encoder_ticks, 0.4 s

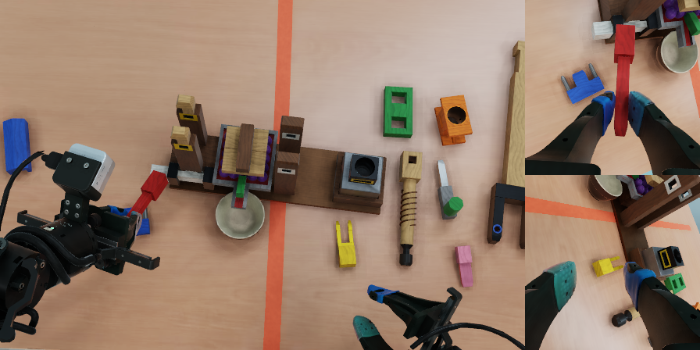R joints -23 45 -43 79 -22 -22 28, 143 -113 81, 65 65 -40, 70 -30 65, 35. L joints 6 -60 37 104 -64 7 23, 230 159 108, 46 -38 -80, -32 -91 25, 9. Camera 44 4 914, 29 1 -96, 3 -100 0
1789,2557,1563,2952,1794,1797,2371,35,2121,1363,2469,3231,1317,2126,2315,9

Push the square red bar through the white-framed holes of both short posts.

1889,2572,1558,2930,1744,1926,2409,36,2098,1403,2503,3279,1317,2096,2431,0
